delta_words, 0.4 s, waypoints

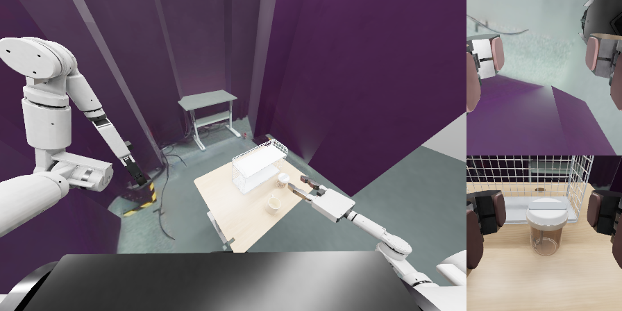R 423 708 485, -47 31 83, 87 0 49, 101. L -440 508 371, 2 100 -9, 73 -8 -68, 102. Base. Camera 872, 2 70 71, 100 -2 0

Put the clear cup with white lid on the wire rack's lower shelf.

R left 8 down 91 away 25 cw 1 tipright 1 L right 0 tipaway 0 B500500501
